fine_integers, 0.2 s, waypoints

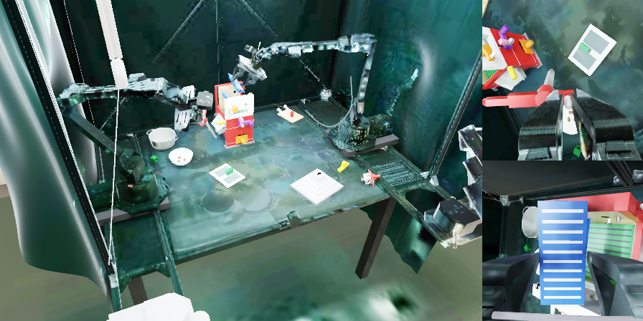R 254 -23 275, 38 61 -70, 9 -78 -62, 46. L -18 227 297, 20 -58 -79, -75 42 -51, 7. Camera -1021 484 936, 73 -30 -62, -38 -93 0
25367,-2257,27481,-24042,568,-5233,4611,-1816,22684,29714,13090,-25761,9885,744

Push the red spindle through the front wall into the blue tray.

25178,-2608,26275,-24127,516,-4993,17,-1813,22694,29684,13093,-25762,9881,0
